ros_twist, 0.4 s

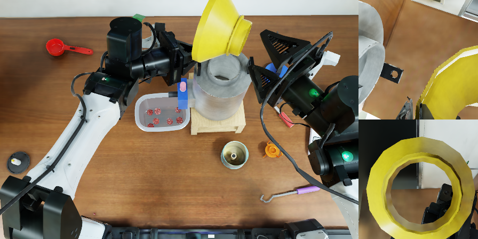R 343 -112 407, 79 61 -5, -6 0 -100, 94. L 400 -7 328, 38 -89 -25, 38 -10 92, 7. Camera 30 33 898, 35 1 -94, 1 -100 -1

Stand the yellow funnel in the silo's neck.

right_twist: {linear: {x: 0.001, y: 0.000, z: 0.000}, angular: {x: 0.00, y: 0.00, z: 0.01}}
right_gripper: {position: 0.095}
left_twist: {linear: {x: 0.000, y: -0.001, z: 0.000}, angular: {x: 0.00, y: 0.00, z: 0.00}}
left_gripper: {position: 0.000}
